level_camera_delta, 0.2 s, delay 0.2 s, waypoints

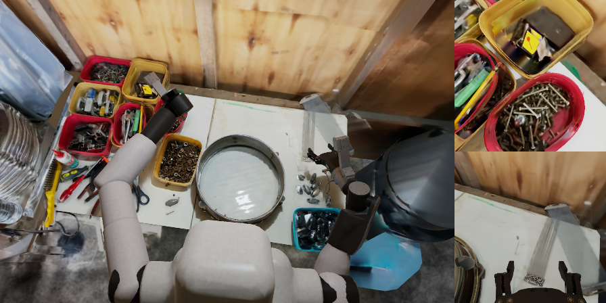R 360 1000 393, -18 56 81, 98 1 21, 70. L -216 1059 554, -22 94 27, 77 0 64, 14. Camera 1159, 1 93 36, 100 -1 0

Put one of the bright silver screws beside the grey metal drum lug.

L490540510502499502499
